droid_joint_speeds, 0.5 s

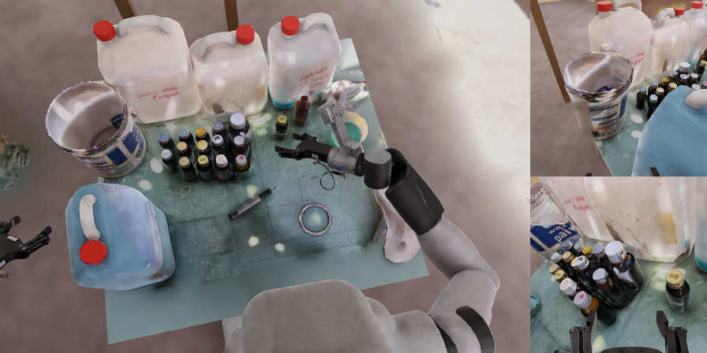R joints 14 41 -22 -106 68 43 0, 498 -86 167, 58 65 -48, 51 -76 -41, 70. L joints 42 60 -64 -91 -33 32 -73, 363 525 290, 71 -41 -57, -50 -87 0, 70. Camera 112 55 1087, 31 -6 -95, -20 -98 0

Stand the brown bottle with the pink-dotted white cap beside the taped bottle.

[0.63, -0.04, -0.76, -0.06, 0.17, 0.19, -0.50, 0.00, 0.00, 0.00, 0.00, 0.00, 0.00, 0.00, 0.00, 0.00]
